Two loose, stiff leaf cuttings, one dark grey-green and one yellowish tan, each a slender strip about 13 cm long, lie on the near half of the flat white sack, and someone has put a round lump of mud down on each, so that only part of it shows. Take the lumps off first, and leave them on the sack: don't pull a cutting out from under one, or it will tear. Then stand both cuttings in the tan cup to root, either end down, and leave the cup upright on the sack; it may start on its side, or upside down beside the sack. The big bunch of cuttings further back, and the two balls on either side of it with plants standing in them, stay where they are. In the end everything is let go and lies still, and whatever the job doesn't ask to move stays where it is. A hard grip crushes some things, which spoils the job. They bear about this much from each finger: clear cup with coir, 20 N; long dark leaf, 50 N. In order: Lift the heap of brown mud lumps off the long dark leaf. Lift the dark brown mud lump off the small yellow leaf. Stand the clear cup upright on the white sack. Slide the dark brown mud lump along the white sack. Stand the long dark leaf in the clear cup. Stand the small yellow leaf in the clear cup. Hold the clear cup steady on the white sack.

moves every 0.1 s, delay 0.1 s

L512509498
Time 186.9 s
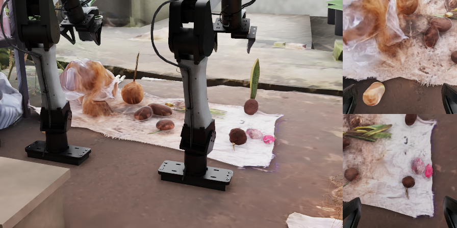C519 R548548546517587547594499467098 L421553584515588544596497472098

L524518496499501501500
L540530493497503502500
L547533493497503503500
L550535495497502503500
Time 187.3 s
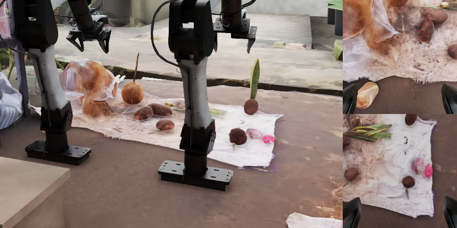C519 R548548546517587547594499467098 L430561581516591538594497466098

L550536497496501503500
L550538499496500504500
L552542499495500504500
L552543498494501504500
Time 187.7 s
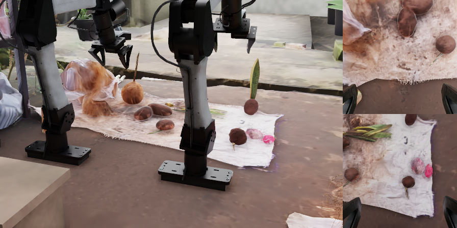C519 R548548546517587547594499467098 L449574577515594530591499458098

L553542498495501504500
L553542498495501504500
L554543496494502504500
L554542495494502504500
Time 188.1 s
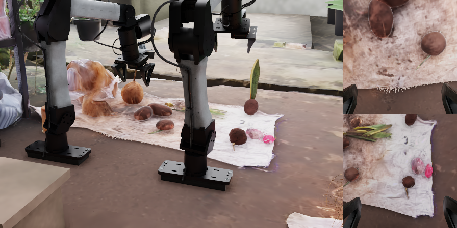C519 R548548546517587547594499467098 L467589575511597520587500452098

L555540496494503503500
L553538497496503501500
L548540497496502500500
L533537498
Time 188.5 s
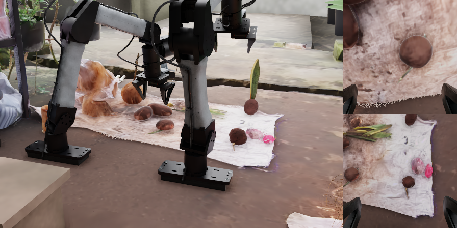C519 R548548546517587547594499467098 L483604572506599513584502446098

L521532500
L511518501
L504510500
L501507498
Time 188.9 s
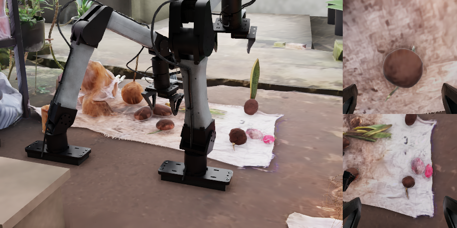C519 R548548546517587547594499467098 L490613573508599512584500446098

L499506496
L498507496498500502500
L497506496498500502500
L498505496
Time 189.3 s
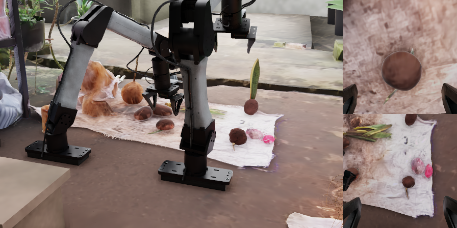C519 R548548546517587547594499467098 L491613573508599513584500446098

L498502497
L499500498
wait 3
L501510500
L503518499
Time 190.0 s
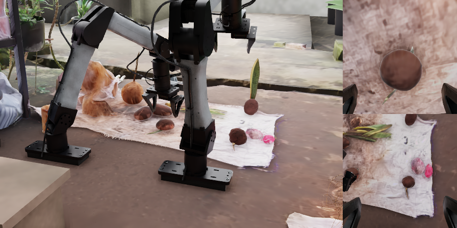C519 R548548546517587547594499467098 L490614572507599511584500446098

L504521499
L505519501501500500490
L506515503502500498490
L505512504502500498495
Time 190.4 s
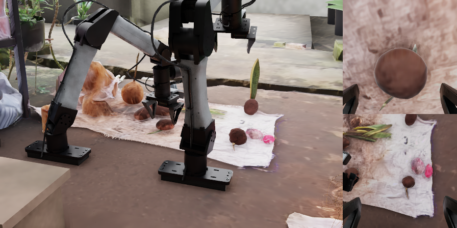C519 R548548546517587547594499467098 L490621570505599510584501446092

L504510504
L505509504
L504508504
L503508503
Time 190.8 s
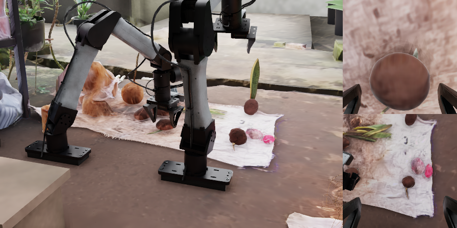C519 R548548546517587547594499467098 L490624571505599510584501446089

L503508503
L503507503
L503505503
L502503503
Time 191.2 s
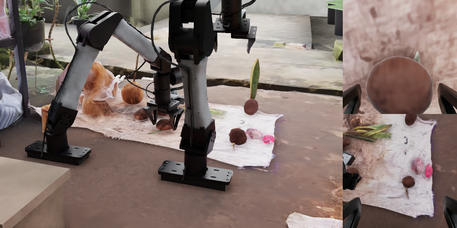C519 R548548546517587547594499467098 L490626571506599510584501446089

L502501503
L502501503501500499460
L502501503501500499460
L502501502501500499466
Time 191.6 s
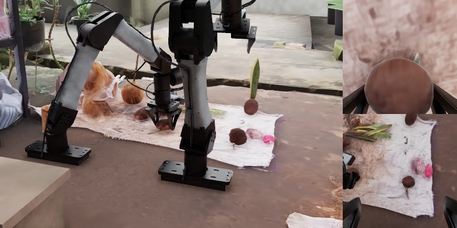C519 R548548546517587547594499467098 L490627571506599510584500446065

L501500502501500499479
L501500502501500499479
L501500502501500499479
L501500502
L502500502
L502500501
L502500501
L502500501
L501500501
L502500501
L502500501
L502488501
L502476500
L512466485
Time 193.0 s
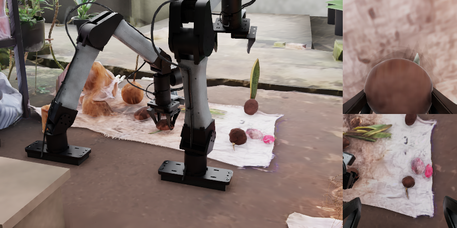C519 R548548546517587547594499467098 L491627571506599510584500446059

L523455470
L530460461
L529469460502499498490
L521478468502497498490
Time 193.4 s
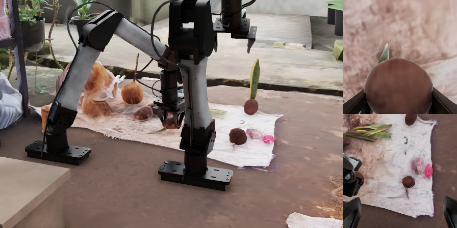C519 R548548546517587547594499467098 L498622561507599509582500443059

L514482479502495499490
L510490491503495499490
L507497498503496499490
L505502500503497499490
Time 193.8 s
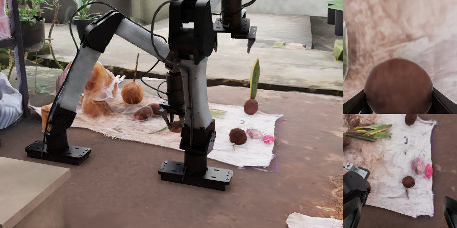C519 R548548546517587547594499467098 L502621552507599509583499444059

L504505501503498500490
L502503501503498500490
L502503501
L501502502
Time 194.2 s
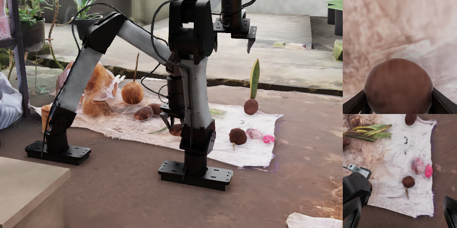C519 R548548546517587547594499467098 L503624550507599508584499445053

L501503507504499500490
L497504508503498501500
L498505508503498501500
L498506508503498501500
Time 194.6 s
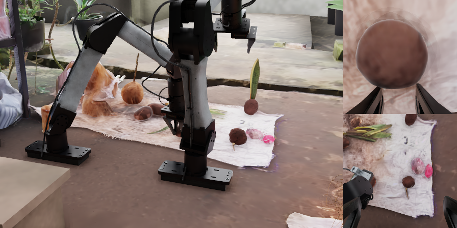C519 R548548546517587547594499467098 L504626549508599509583498445038

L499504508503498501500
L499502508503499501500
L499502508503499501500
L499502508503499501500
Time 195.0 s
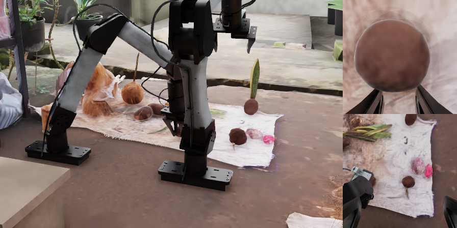C519 R548548546517587547594499467098 L504627549507599509583499445038

L498501508502499501500
L498501508502499501500
L498501507
L498501507
L498501507
L499500506
L499500506
L499500505
L499499505
L499499505
L500499505502499501540
L500499505502499501540
L500500505502499500531
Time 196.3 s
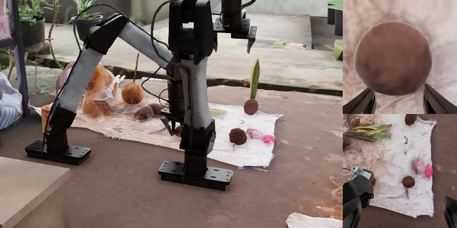C519 R548548546517587547594499467098 L503628551506599510584500446066

L502496496499501499510
L505493490498502498506
L506494491498502497500
L506494491498502497500
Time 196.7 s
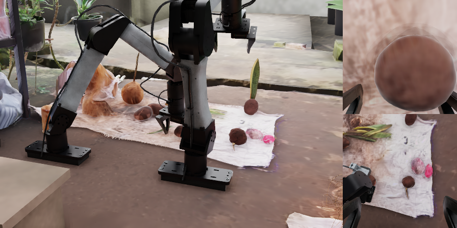C519 R548548546517587547594499467098 L502629554504599513585504448086

L506494491498502497500
L509495496498502497500
L510496502498501498500
L509496509
L507500509
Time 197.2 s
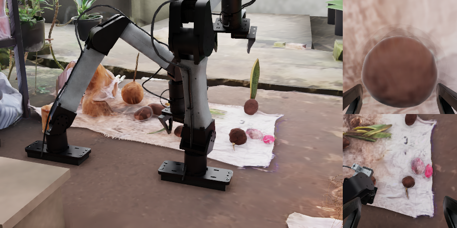C519 R548548546517587547594499467098 L505627553508599513584500446086

L501507508498500503500
L497512508497500504500
L496511509497500504500
L497509509497500504500
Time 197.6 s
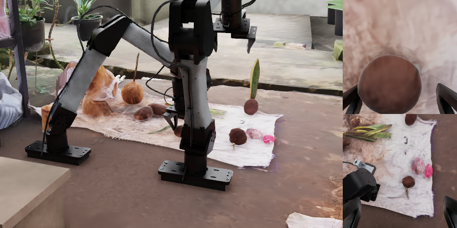C519 R548548546517587547594499467098 L509626555511598514584498446086

L497508508498500504500
L496509505498500504500
L493509503497500504500
L492509502497500504460
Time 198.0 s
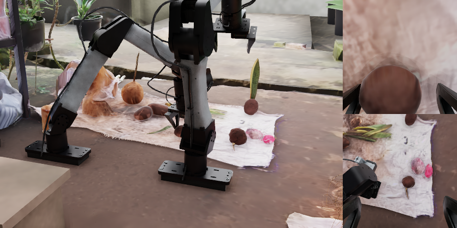C519 R548548546517587547594499467098 L511626557511598514584498446086

L492509502497500504460
L494508500497500503468
L495508500498500503477
L496507500498500503477
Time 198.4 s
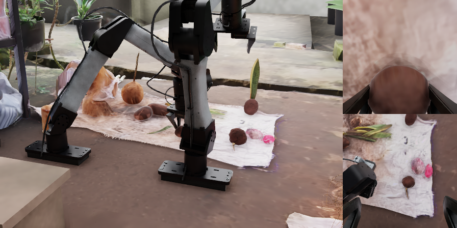C519 R548548546517587547594499467098 L509626558509599513584499446061

L496507500498500503477
L495507500
L495506500
L496506500
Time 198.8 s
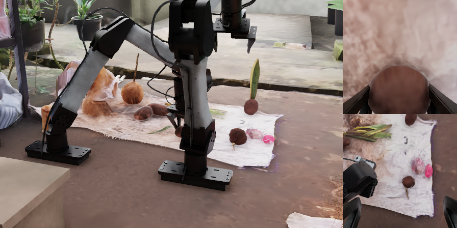C519 R548548546517587547594499467098 L509627558508599512584499446061

L496506499
L497506499
L497506499
L497505499
L497506499
L497498499
L497490498
L494484489
L492478480
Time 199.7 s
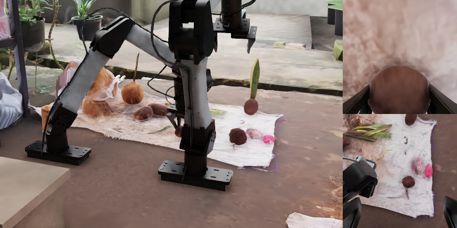C519 R548548546517587547594499467098 L509627558508599511584499446061

L490483477
L488487477
L489490478
L491492482
